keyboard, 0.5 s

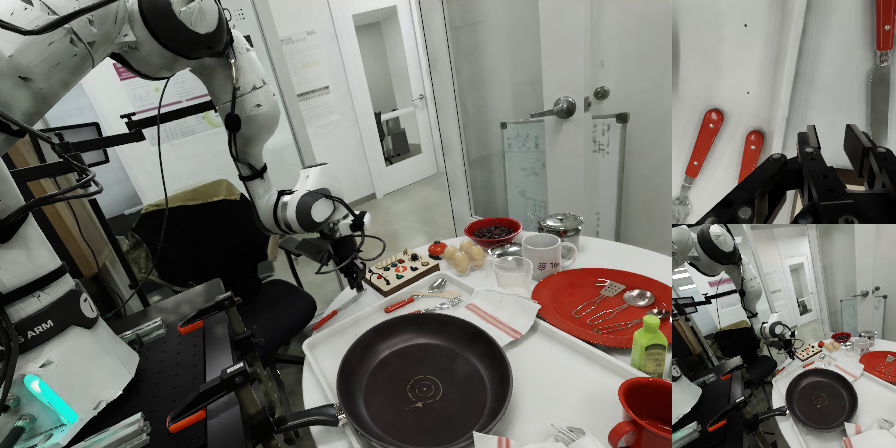R -73 467 765, 3 100 1, -53 1 85, 26. Camera 548, -10 34 93, 96 27 0

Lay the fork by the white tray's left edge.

> d95 f8 s44 e16
